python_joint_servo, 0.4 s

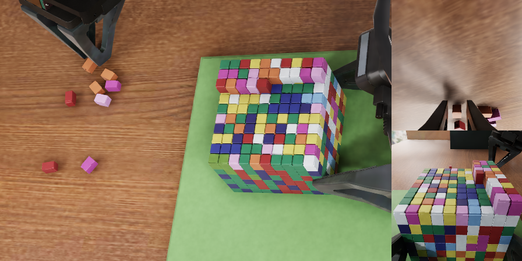R joints 15 135 48 58 -74 -28, 326 10 28, -2 99 -14, 100 2 0, 81. L joints -4 144 119 -82 -6 20, 409 243 14, -29 12 -95, -41 -91 1, 17. Camera 25 -203 698, 37 41 -83, 18 -91 -37
right.servo_j([0.269, 2.353, 0.835, 1.010, -1.293, -0.496])
right.gripper.move(0.081)
left.servo_j([-0.074, 2.519, 2.076, -1.422, -0.098, 0.341])
left.gripper.move(0.017)

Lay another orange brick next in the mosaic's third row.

right.gripper.move(0.078)
left.gripper.move(0.001)
